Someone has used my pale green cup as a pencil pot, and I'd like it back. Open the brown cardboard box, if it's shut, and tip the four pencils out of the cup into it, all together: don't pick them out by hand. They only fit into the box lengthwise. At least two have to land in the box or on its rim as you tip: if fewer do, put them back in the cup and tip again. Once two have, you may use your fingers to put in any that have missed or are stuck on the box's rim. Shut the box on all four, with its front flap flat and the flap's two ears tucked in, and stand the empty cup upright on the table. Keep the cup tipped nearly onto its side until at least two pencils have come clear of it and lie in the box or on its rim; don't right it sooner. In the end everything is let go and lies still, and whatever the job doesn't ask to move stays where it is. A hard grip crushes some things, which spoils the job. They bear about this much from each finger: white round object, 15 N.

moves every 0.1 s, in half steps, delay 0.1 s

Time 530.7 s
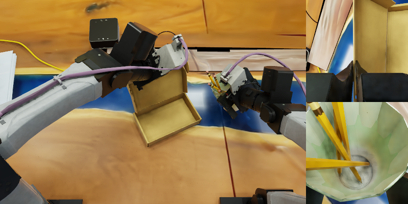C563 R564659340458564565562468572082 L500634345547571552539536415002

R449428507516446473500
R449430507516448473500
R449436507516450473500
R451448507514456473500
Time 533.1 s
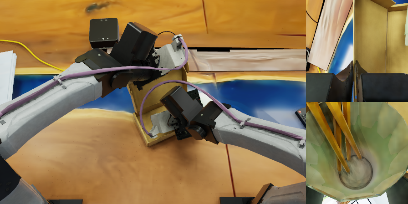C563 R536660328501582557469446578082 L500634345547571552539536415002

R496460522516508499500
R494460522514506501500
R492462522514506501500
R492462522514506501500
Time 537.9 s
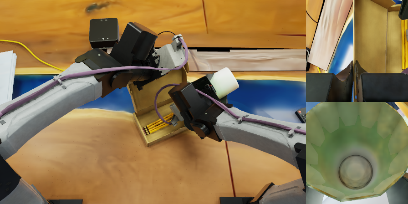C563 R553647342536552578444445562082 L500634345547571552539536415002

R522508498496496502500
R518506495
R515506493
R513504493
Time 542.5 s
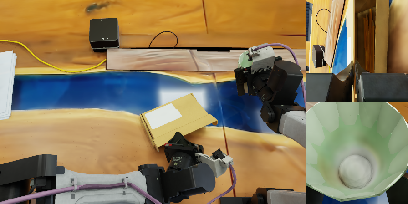C563 R584650355502541591595471511082 L522654304537540584527582449002

R501534514504528554500 L480570493516494525498
R499550510501522546500 L478560494512494523498
R495556510502516536500 L478552494511496521498
R492556505498508526500 L478544496509496517498
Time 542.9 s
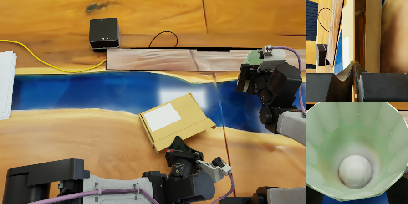C563 R586653357507536593599491496082 L522660303535536587524586455002

R490554501495502520500 L480542495507498517498
R490546501495500514500 L480540495505498516498
R488540503497498510500 L480540495503498516498
R486540503495496510500 L482540495503498516498
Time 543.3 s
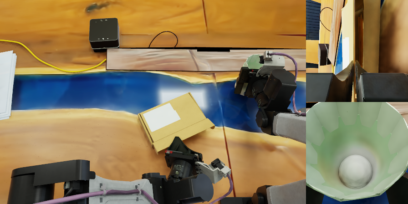C563 R587659357509536593600497491082 L522661303534534588523587457002

R486538503495496510500 L482540495503498514498
R486532503495496508500 L482538495503498514498
R486530503497496508500 L482538495503498514498
R486532503497494508500 L484536495503498514498
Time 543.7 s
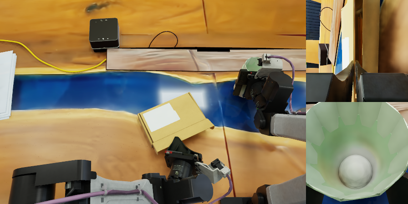C563 R587662358510536593600497491082 L522661304534534588523588458002

R484532501495494508500 L482536495503498514498
R484530499495494508500 L484530495503498512498
R484522501495494508500 L490516497502498506498
R484518503497494508500 L496504500
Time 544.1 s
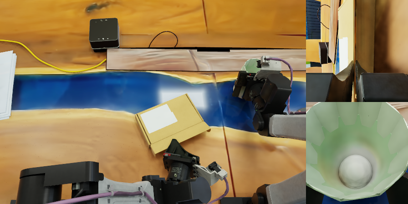C563 R587664357510536593600497491082 L520665303532534588518589459002

R486518503495494508500
R486518503495494508500
R486514503497494508500
R488508503500496506500
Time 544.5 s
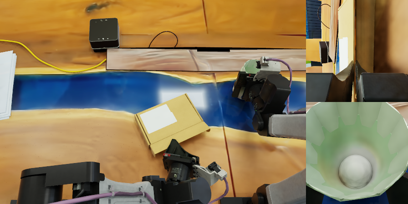C563 R587665357510537592600498491082 L520665303531534589518589459002

R488508503498496506500
R490506501498496504500
R490506501
R492506501
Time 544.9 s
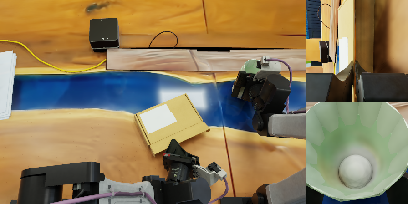C563 R586665358509537593600499491082 L520665303531534589518589459002

R492506501
R494506502
R496506500
R498504498
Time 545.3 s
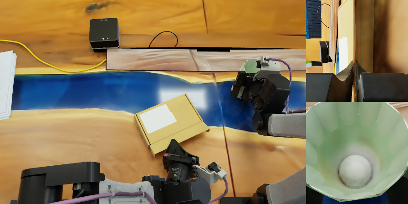C563 R586665358508536593600500492082 L520665303531534589518590459002

R498504498
R498504498
R500504498
R500504498
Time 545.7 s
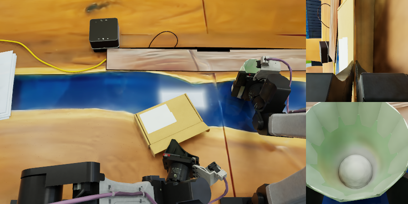C563 R586665358507537593600500492082 L520665303531534589518589459002

R500504498
R500504498
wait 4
R500502498500500500514 L500500500500500500514
R500500498502500500506 L500500500500500500513
L507494490500500500510
R506488500504502496500 L511488481
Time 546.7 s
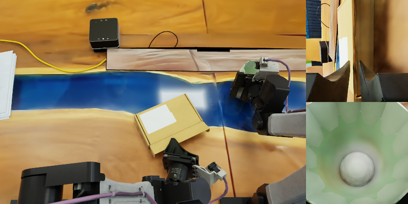C563 R585667358506539592600502493086 L519666303531535589517590459014

R505482482504502496500 L520478469
R505476462506502496500 L533466464501500490500
R502470444504502496500 L536456470501498486500
R502462440504502496500 L534452476501498484500
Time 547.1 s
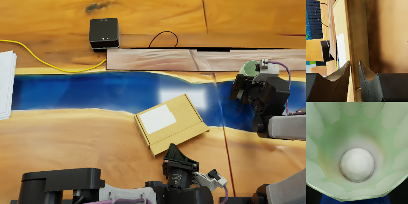C563 R584667354505540592600502494086 L519666298529538588510590458014

R504444440498504496500 L524446494503496482500
R504434436492504495500 L518438505503496482500
R506418438492504495500 L511432517501498484485
R508410444494504496500 L508426525501498484485
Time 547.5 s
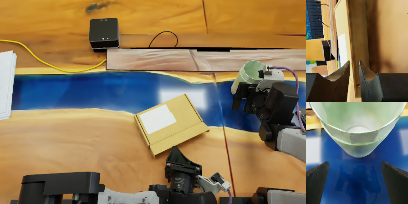C563 R583664341504550586600503494086 L520665296529537588510590458009

R510420477504504494500 L512428523501498482500
R509408487509504493500 L506450532501498486500
R508414470498504494500 L499468538501500488500
R509424479502504494500 L500472532501502490500
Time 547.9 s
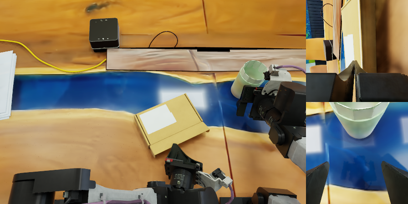C563 R582657331503560580600503494086 L520661299530536589515590459000

R514428507517504493500 L492490526
R513452515515504493500 L497498520
R511468509511504493500 L501508514
R511466509511504493500 L502522506
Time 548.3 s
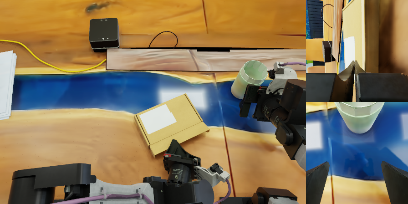C563 R582652329503561579600503494086 L520661302531534589517590459000

R513466511511504493500 L504530500
R511470509511504493500 L502536496
R512480505506504494500 L502532496
R510490503504502496500 L502528498
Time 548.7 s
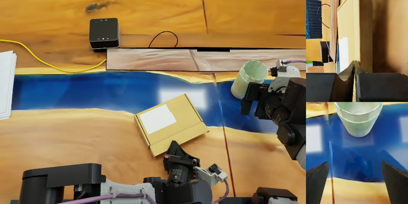C563 R582649330504558581600502493086 L520666302531535589516590459000

R506494502 L500528502
R502498502 L498528504
L495526510
L493524516
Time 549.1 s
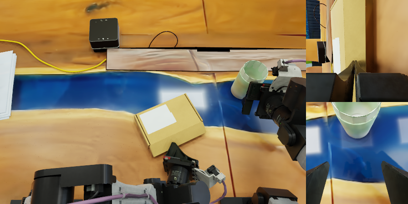C563 R583648330505557582600501493086 L520671302531534589517590459000

L493520520
L490516525
L486512535
L483506539
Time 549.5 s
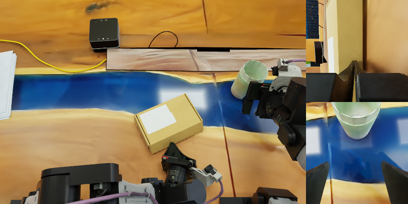C563 R583648330505557582600501493086 L519674304532534589518590459000

L488504529
L493502520
L499500512
L499498510
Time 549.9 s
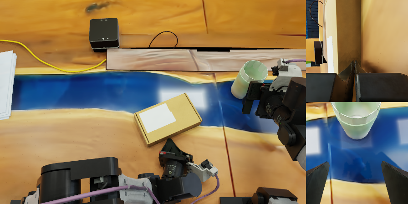C563 R583648331505557582600501493086 L517675307531534589517590459000

L511488487
L523478463
L528454446498498494515
L543422433497498480515
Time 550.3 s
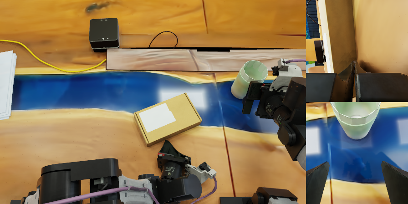C563 R583648331505557582600501493086 L515677304528538588508590458001

L541418455498496472512
L535400462494496466537
L524392468492494467536
L523386461492496467520
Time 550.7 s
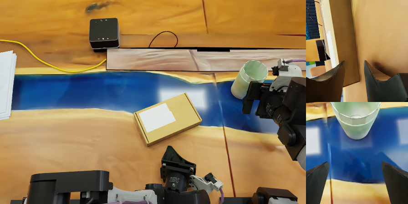C563 R583648331505557582600501493086 L516672296527542587506589455040

L532400470494496464500
L528412474494496468537
L520422477494496474536
L520422475494498474520
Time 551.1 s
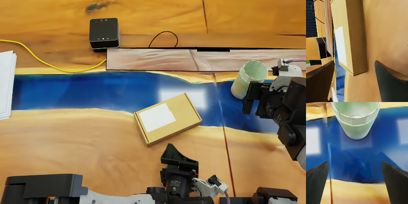C563 R583648331505557582600501493086 L516663292528544585511587452076

L526420478496498472500
L527424480496498472500
L523432482496500476500
L521436481496500476500
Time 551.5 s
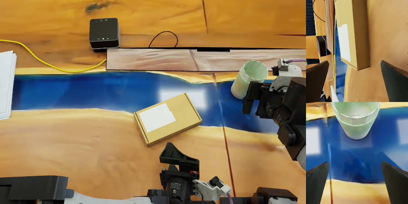C563 R583648331505557582600501493086 L516658290528545585514586450086

L521436483496500478500
L523436482496500478500
L525438484496500476500
L525442486498500476500
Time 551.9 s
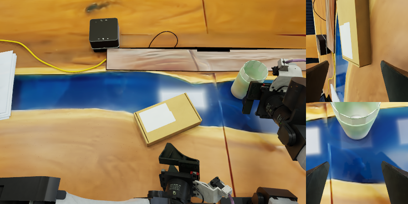C563 R583648331505557582600501493086 L516655289528546585515585449086

L523448488498502478500
L521450489499502480500
L521452491499502482500
L519454491499502482500
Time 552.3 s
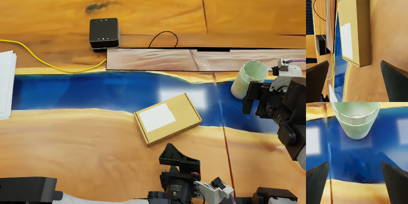C563 R583648331505557582600501493086 L516654288529545584516584449086

L521454491499502482500
L519458493499500484500
L514472495499500490500
L504490498
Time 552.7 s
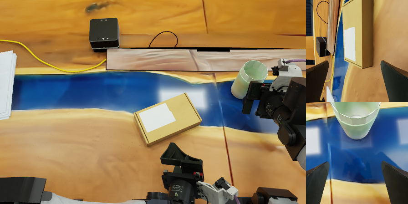C563 R583648331505557582600501493086 L519649287533543584522583449086

hold
L496504500
hold
hold
